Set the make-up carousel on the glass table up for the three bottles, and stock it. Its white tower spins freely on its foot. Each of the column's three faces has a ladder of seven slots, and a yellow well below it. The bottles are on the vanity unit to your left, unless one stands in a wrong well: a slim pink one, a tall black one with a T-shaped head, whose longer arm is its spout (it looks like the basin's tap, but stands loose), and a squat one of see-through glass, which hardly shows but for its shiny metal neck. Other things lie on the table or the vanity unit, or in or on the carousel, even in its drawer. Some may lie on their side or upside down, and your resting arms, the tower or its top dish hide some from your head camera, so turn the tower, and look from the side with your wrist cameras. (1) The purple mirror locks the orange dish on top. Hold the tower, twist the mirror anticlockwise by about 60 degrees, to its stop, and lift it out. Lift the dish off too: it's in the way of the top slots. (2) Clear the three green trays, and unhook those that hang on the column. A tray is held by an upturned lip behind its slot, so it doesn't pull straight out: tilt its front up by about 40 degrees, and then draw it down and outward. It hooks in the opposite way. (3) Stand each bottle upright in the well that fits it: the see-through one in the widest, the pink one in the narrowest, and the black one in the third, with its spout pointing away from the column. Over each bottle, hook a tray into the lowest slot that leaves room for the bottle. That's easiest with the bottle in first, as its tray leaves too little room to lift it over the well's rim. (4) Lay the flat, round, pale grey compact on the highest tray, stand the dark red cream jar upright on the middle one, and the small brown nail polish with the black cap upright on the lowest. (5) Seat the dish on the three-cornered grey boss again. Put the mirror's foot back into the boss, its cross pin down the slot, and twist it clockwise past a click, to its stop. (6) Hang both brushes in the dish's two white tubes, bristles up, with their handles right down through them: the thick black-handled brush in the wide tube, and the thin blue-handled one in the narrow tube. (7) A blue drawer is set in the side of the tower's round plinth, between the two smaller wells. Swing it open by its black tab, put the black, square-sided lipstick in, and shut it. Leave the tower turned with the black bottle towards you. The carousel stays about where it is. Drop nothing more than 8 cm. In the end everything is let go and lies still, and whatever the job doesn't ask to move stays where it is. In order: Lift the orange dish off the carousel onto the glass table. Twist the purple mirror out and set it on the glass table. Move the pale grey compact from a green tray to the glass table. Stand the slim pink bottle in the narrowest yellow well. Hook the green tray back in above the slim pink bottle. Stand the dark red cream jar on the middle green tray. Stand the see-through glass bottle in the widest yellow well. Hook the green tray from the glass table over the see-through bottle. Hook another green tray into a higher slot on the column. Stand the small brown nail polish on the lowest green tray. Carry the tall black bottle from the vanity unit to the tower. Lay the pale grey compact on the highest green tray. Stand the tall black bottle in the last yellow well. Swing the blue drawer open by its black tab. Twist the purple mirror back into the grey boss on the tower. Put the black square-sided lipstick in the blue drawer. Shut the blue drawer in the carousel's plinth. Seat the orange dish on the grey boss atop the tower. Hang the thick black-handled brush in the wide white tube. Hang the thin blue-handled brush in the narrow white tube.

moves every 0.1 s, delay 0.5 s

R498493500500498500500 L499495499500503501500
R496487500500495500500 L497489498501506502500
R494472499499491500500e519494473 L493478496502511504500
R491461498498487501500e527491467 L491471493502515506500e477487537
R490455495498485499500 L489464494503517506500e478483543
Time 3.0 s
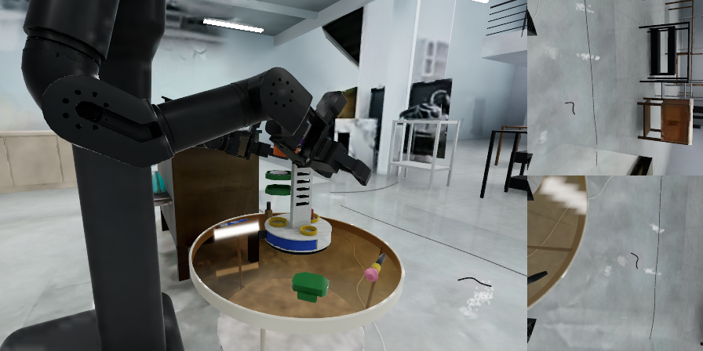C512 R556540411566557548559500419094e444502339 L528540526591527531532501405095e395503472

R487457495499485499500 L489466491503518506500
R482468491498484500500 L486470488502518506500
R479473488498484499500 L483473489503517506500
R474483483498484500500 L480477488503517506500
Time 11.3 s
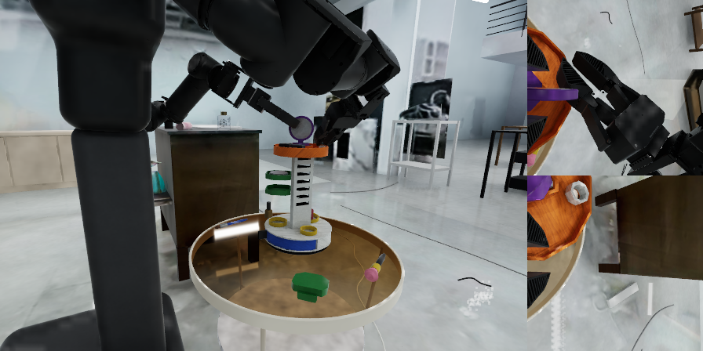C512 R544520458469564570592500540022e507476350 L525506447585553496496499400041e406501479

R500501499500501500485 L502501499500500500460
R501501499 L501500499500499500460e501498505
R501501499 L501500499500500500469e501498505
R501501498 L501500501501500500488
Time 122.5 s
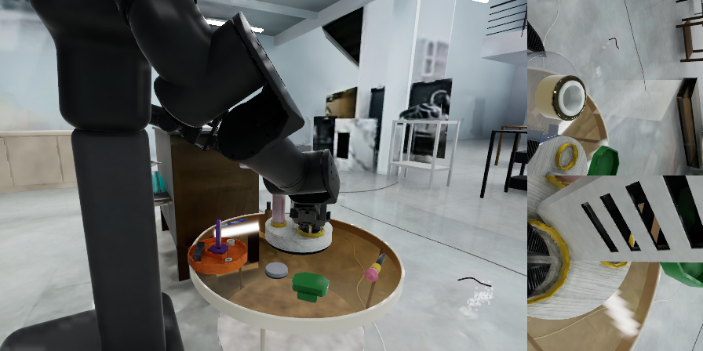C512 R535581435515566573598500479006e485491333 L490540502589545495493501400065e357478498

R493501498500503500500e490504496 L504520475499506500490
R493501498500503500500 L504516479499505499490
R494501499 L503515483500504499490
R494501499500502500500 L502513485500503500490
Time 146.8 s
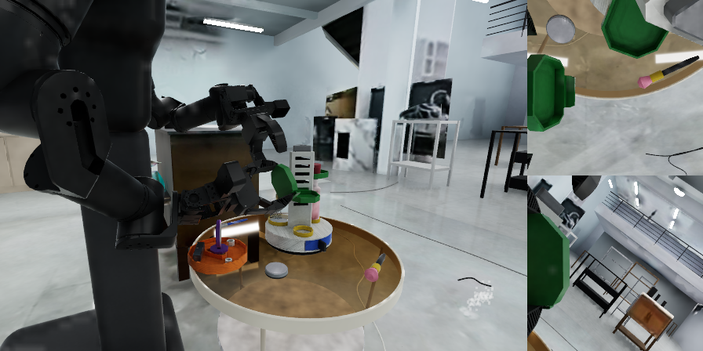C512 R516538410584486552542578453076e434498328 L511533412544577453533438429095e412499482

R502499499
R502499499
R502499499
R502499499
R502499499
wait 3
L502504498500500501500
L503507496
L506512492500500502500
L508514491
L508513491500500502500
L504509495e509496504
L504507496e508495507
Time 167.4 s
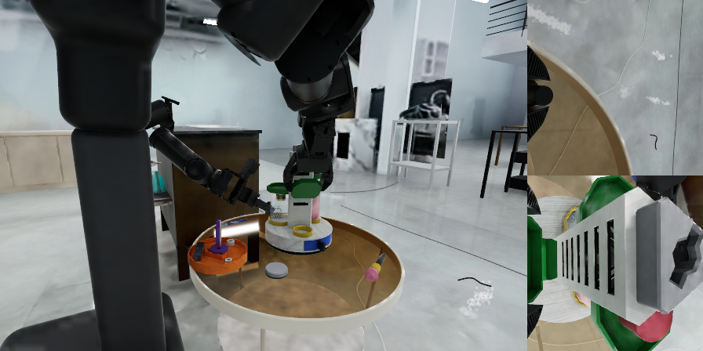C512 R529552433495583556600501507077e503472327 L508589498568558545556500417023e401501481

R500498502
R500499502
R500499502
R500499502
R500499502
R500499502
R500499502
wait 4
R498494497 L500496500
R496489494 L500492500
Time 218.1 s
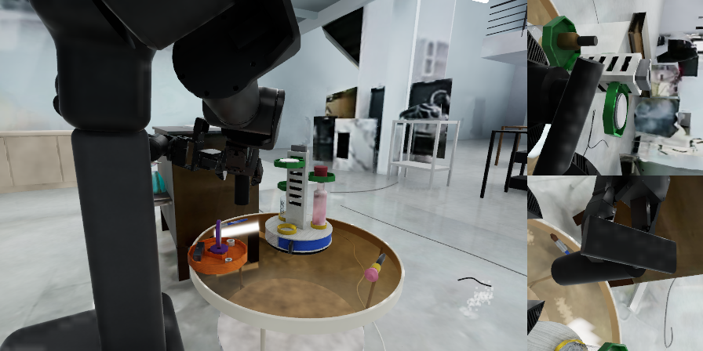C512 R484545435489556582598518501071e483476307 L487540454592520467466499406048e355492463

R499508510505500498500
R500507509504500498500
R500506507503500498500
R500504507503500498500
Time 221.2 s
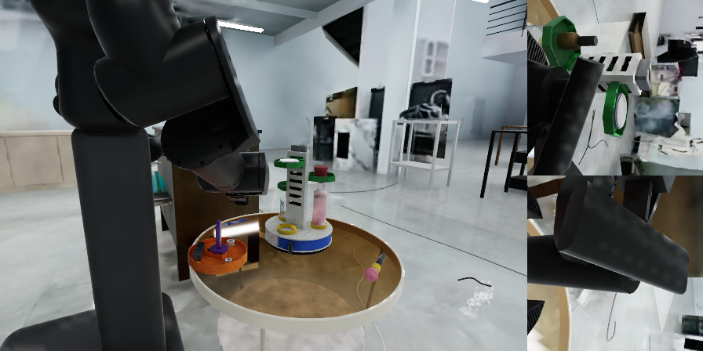C512 R484556455494536593600503505071e475492324 L487540454592520467466499406048e355492463

R500503504
R500502502
R500502503
R500501503500499500461
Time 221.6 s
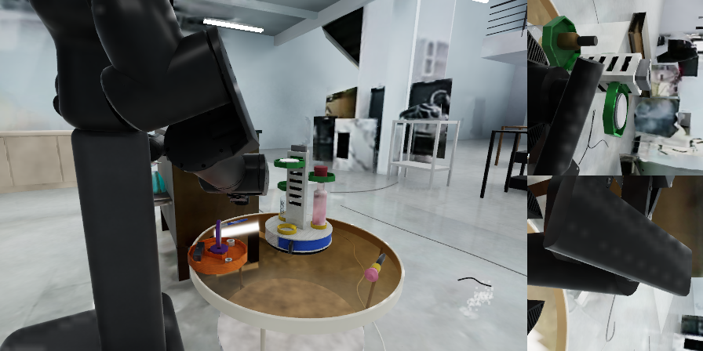C512 R484557457494536593600503505071e474493327 L487540454592520467466499406048e355492463

R500501501500499500461
R501501499500500500469
R500501499500500500486
R500501500500500500486
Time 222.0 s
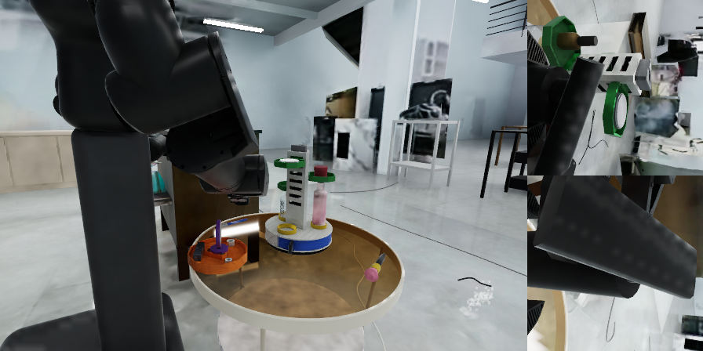C512 R483558459494536593600503505071e474494328 L487540454592520467466499406048e355492463

R500500500500500500486
hold
hold
hold
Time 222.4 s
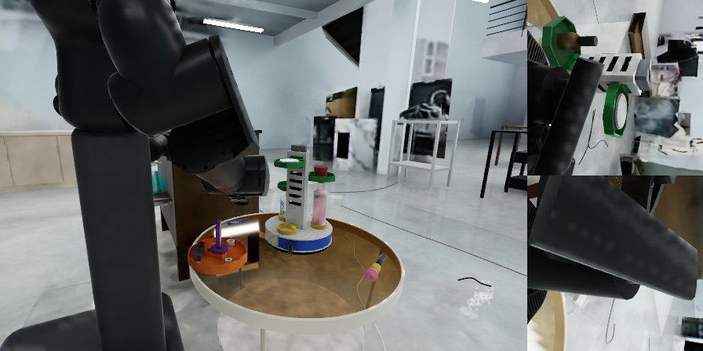C512 R483558460493536593600503506048e474494329 L487540454592520467466499406048e355492463

hold
L500500500500501500525
L500500500500501500525
L500500500500500500522
L499502500500500501510
L499503500
L498503500
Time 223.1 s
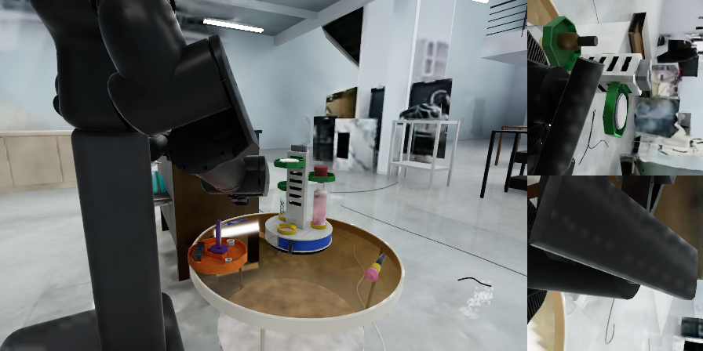C512 R483558460493536593600503506048e474494329 L487540454592520467466499406049e355492463

L498503500
L498503500
L495502502
L492501503
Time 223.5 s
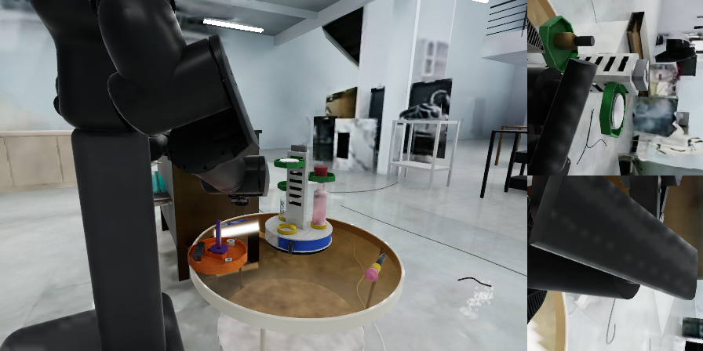C512 R483558460493536593600503506048e474494329 L488540454592520467466499406072e355492463

L481499507
L471497509
R501502491501503500490 L475508507500499501500
R502503482502505500490 L484518502500498502500
R503507470502507500490 L497528497501497502500
R505508465502509500490 L506532493501497502500
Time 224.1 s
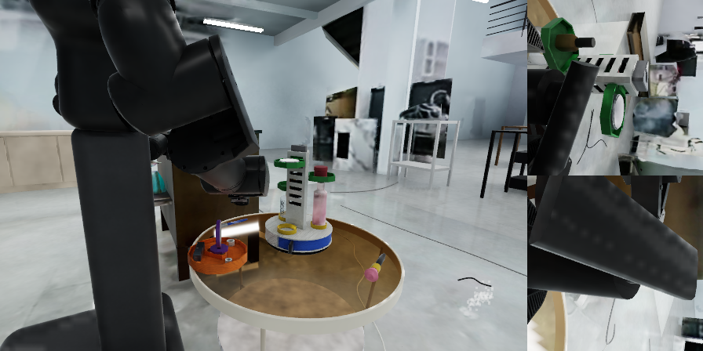C512 R483558460493536593600503506048e474494329 L486539455592519467466499406072e354491463

R505510463502510500490 L511531491500497502500
R507510465501509501490 L511530492500497502500
R511511465500508501490 L511531492501497501500e520512501
R514510465499508501490 L511531492501497501500e521512504
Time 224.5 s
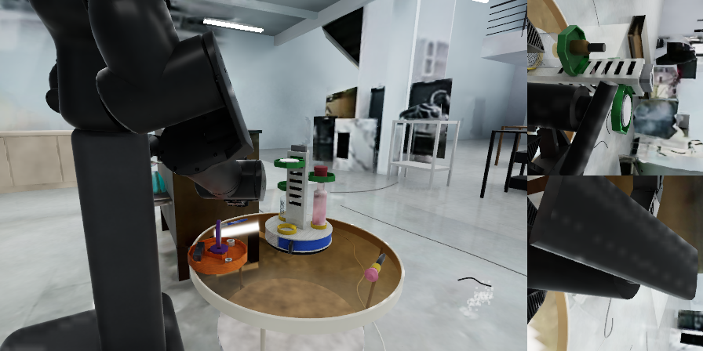C512 R484558455498533594600503501048e472494326 L479542457593520468468499405072e350489463

R517511467497507501490 L510531491501498502500
R519511468496507501490 L510531491501497502500
R522509469496507501490e495492487 L511531491500497502500
R522510470496507500490e494494489 L511532491500497502500e529511504
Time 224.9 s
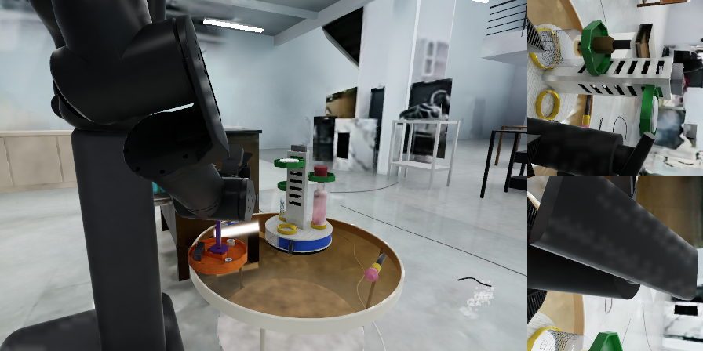C512 R486561442510530595599504489048e468491318 L483554454594522473473499404072e357494459

R522510473497508499490 L511531492501497502500e530510507
R520509476497507498490 L508528492
R513507483497504499490 L505519494501499501500
R512505497 L502509498
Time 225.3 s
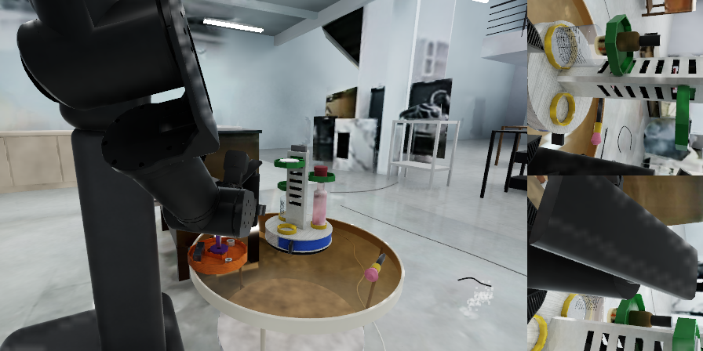C512 R493564429519533592598504479048e467488313 L487565451595524478477500403072e366498459

R512504507499502499490 L500503499e503500510
R513503510 L500502500e501500513
R510503508 L499502498
R509503505 L499502498
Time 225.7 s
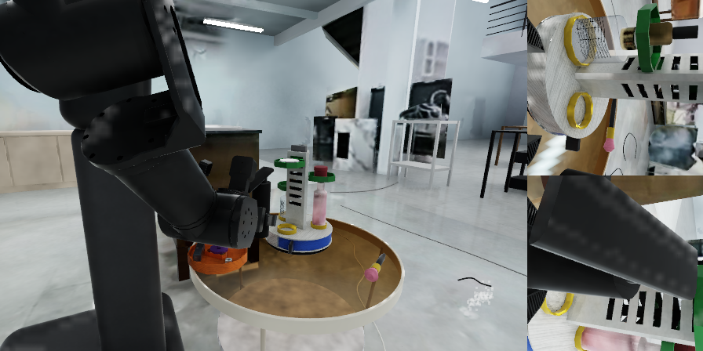C512 R500567419527537589595502470048e465487310 L491576448595525481481500402072e376502459

R506502503 L498502500
R506502504 L498502501
R506502505 L498502501e501499511
R507502506 L498502501e501499512
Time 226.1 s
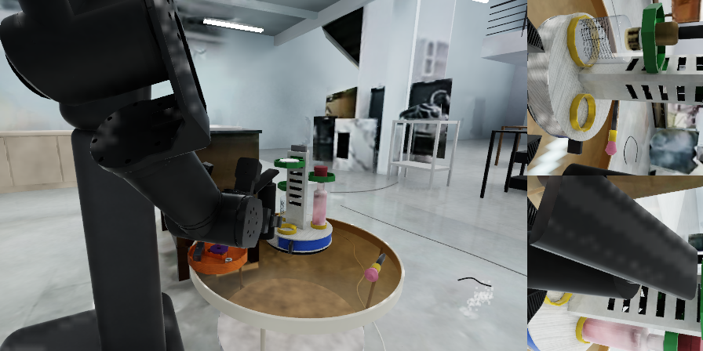C512 R504569421529538588595501468048e466488311 L492577448595525482481500402072e379503461

R507502505 L499502499
R505502503 L499502499
R503501501 L499502500
R502501500
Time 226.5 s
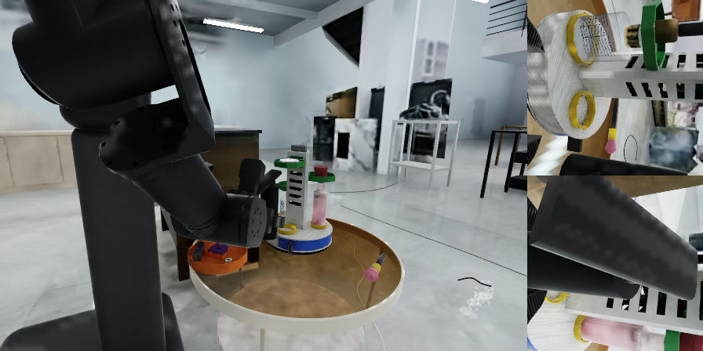C512 R506569423529538588595501468048e466489313 L492577448595525482482500402072e379503462

R502500500
hold
hold
R502500500
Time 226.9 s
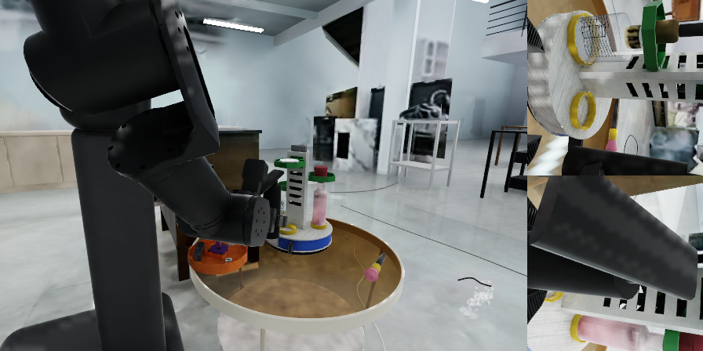C512 R507570424530538588595501468048e467490314 L492577448595525482481500402072e379502464

R502500500
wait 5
R501500502
R502500503
R503500505500501499490
R504500505
R503500504
R504500504
R504501506
R503500505
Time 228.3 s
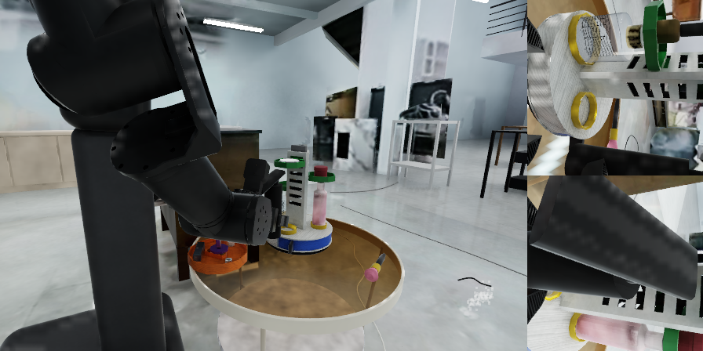C512 R508570425530538588595501467048e467490315 L491577448595526482481500402072e379502464

R504500505
R504501505
R504500505
R504501504
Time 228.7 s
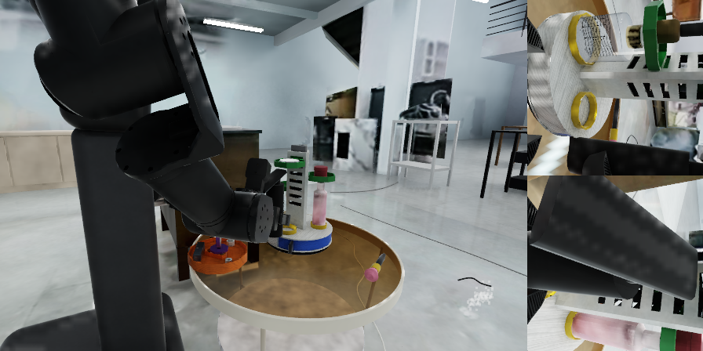C512 R510570427531538587594500467048e467490316 L491577448595526482481500402072e379502464

R505501505
R504500505
R504501505
R504501505
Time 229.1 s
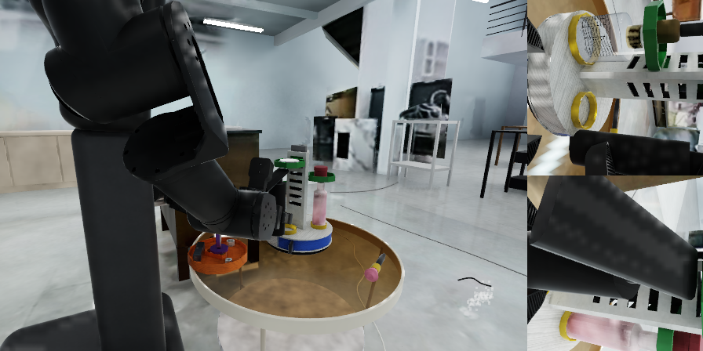C512 R511570429531538587594500467048e468491318 L491577448595526482481500402072e379502464

R504500505
R504501504
R504501505
R504500505
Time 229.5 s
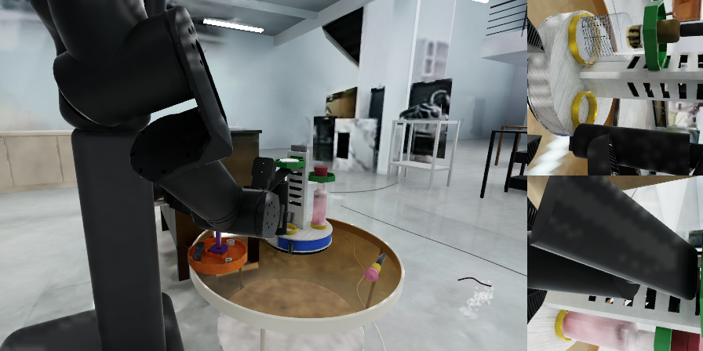C512 R513570431531538587594500467048e468492319 L491577448595526482481500402072e379502464

R504501505
R504501505
R504500504
R504500504
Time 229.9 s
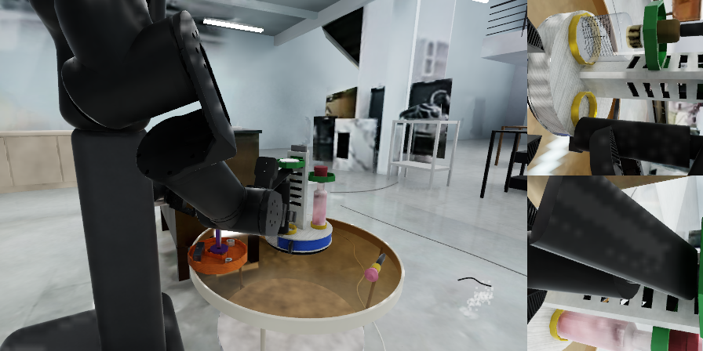C512 R514570433531537587594500467048e469492321 L491577448595526482481500402072e379502464

R504501505
R504501505
R504501505
R505501505
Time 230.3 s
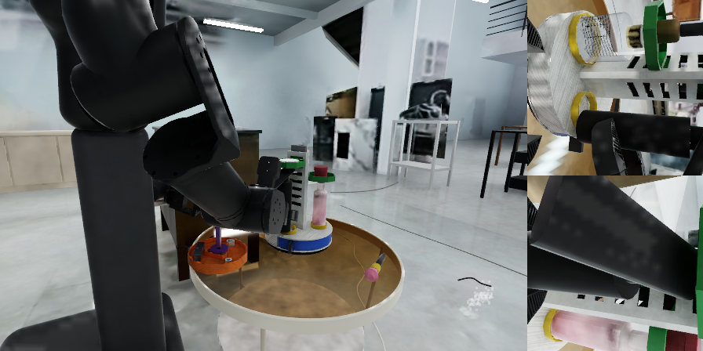C512 R516570435531538587594500467048e470493322 L491577448595526482481500402072e379502464

R504500505
R503500503
R502501503
R501501502
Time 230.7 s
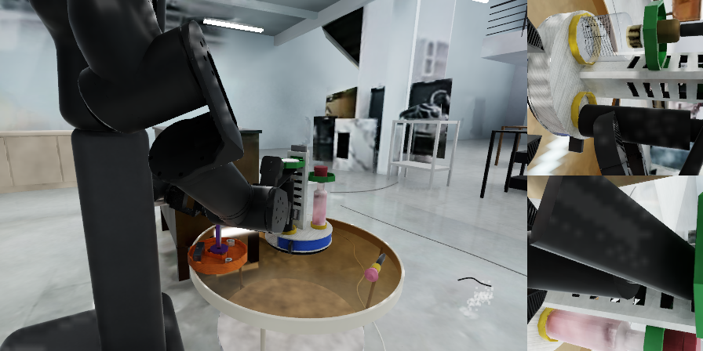C512 R518570436531537588594500467048e470494324 L491577448595526482481500402072e379502464

hold
hold
hold
R500500501501501500490
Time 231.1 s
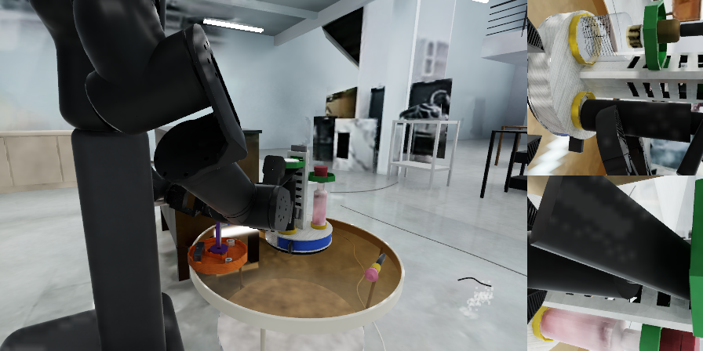C512 R519570438531538587594500467048e471494325 L491577448595526482481500402072e379502464

R501500502
R501500502
R501501501
R501502501
R500502501
R500504501
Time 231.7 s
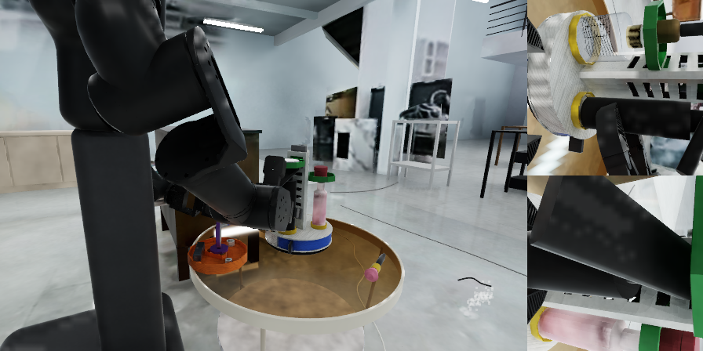C512 R519570439531537588594500466048e471494326 L491577448595526482481500402072e379502464

R500505501
R500506500
R499507500
R499505500
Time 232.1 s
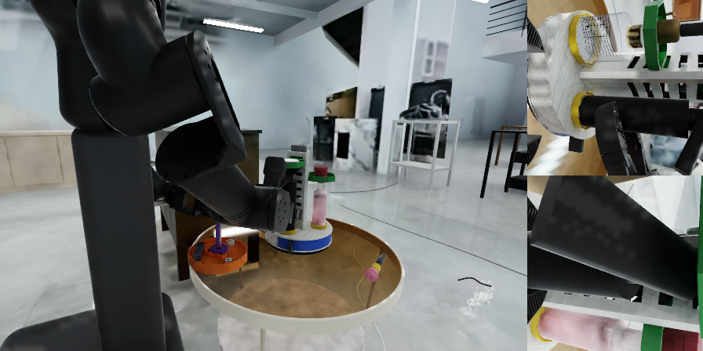C512 R520570439532537587594500466048e471495327 L491577448595526482481500402072e379502464

R499503501
R499503501
R500500500
hold
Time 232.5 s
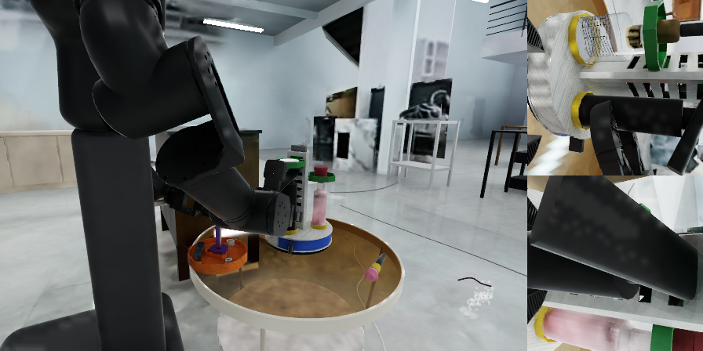C512 R520573439532537587594500466048e470496329 L491577448595526482481500402072e379502464

hold
hold
hold
R500501499500500500521 L498499499500503501468
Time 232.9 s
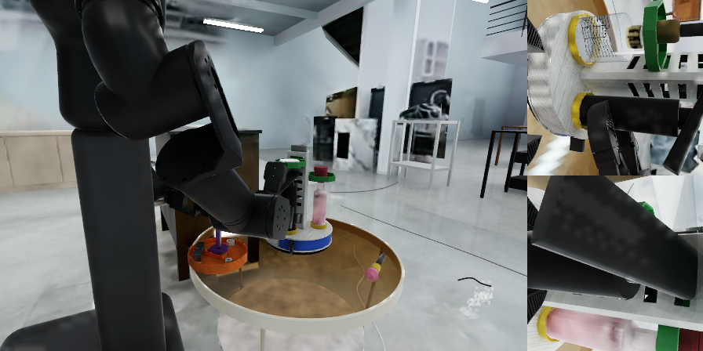C512 R520573439532536588594500466048e470496330 L491577448595526482481500402072e379502464

R500500500500500500521 L497499497501506501468
R498499495500500500518 L493497494502511501474
R496499490500500500508 L490497490503516503489
R491496478 L491495492503517503500
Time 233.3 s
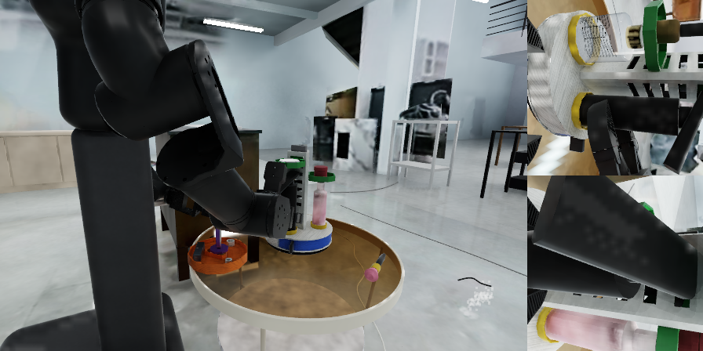C512 R520573439531537588594500466048e470496330 L491577448595526482481500402072e379502465

R488492469 L492493491503516502500
R490495475498500501500 L495495493502511501500
R494502477492499503464 L494495493502512501500
R496506475487498505464 L491496490503516502500
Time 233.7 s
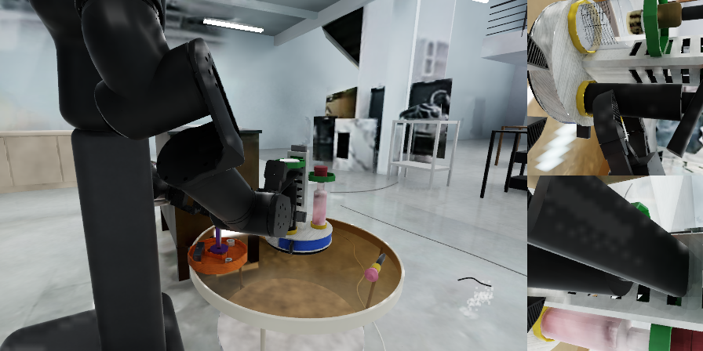C512 R520572439532536588594500466066e470496329 L490578446593528474473501404043e378502467

R499510470483497505472 L490495491504518503500
R500511474482496506489 L490494490503519503500
R502510475482496506500 L490494490503519502500
R502510476483497505500 L491495491504518502500
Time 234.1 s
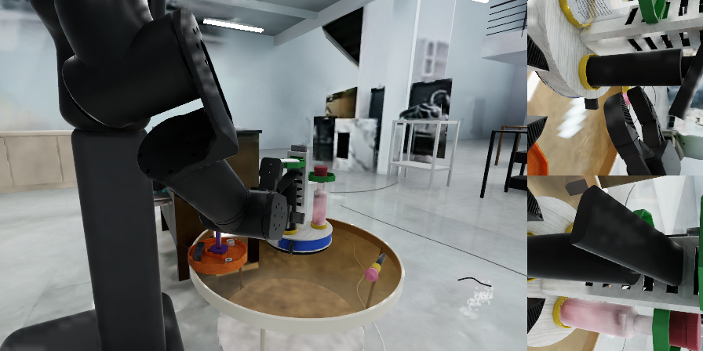C512 R517570429531538587594500466064e470491319 L486576442583533455451504413041e376499476

R501508482487498504500 L491495491504518503500
R500506488491498503500 L490494490503518503500
R500503493496499502500 L491494491503518502500
R499502496 L490495491504519502500
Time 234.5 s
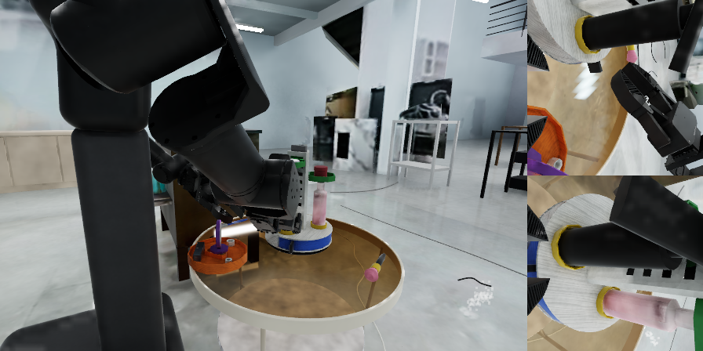C512 R518574418524561576595500470033e476483311 L481575438567539437430504428041e377497484

R498502498 L491495492504518502500
R498502498 L492495492503516502500
R499502498 L495496494502511502500
R499503498 L496497495502509501500
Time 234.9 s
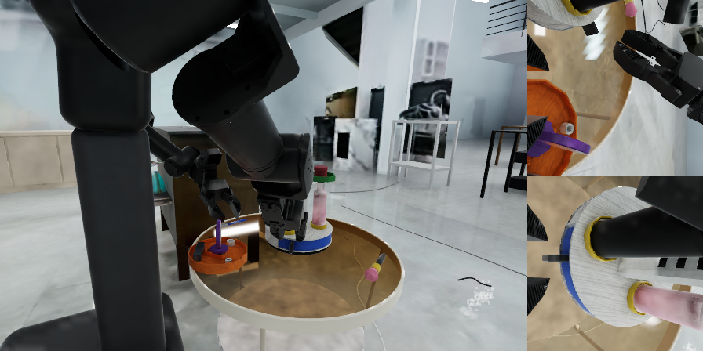C512 R518576412519573566596500472033e480479309 L477573434547544424414504449041e382495490

R499503498 L495497494501509501500
R499503498 L495497494501509501500
R499503498 L496497495501508501500
R499502498 L496498496501508501500
